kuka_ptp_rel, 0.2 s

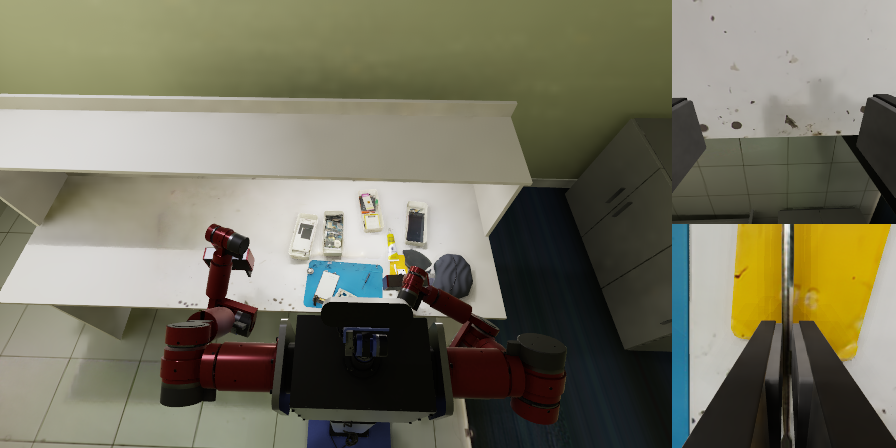R joints 132 -95 28 83 25 -97 -120, 382 -175 23, 23 6 -97, 8 -100 -4, 4. L joints -114 -90 106 -116 -11 139 -23, 379 426 134, 0 -2 -100, 0 -100 2, 78. Camera -160 43 1329, 53 2 -85, 3 -100 -1

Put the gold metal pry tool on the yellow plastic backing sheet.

R: PTP_REL {A1 0.60, A2 0.47, A3 0.57, A4 -2.39, A5 -0.77, A6 1.07, A7 4.70}
R: GRIP(0.0)
